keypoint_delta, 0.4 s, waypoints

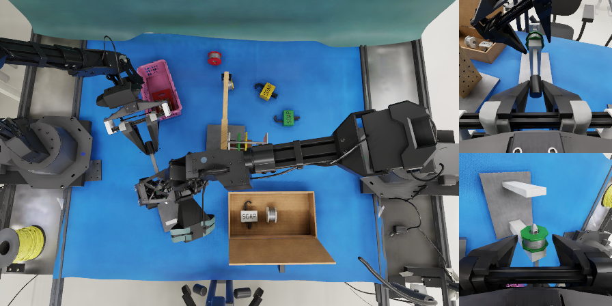R -151 656 26, -45 87 -18, -83 -49 -27, 56. L -192 658 139, 30 34 -89, -95 0 -32, 18. Camera 771, 1 98 19, 100 -1 0

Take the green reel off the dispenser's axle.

R500500500494497498506504502 L500500500504500501496500498
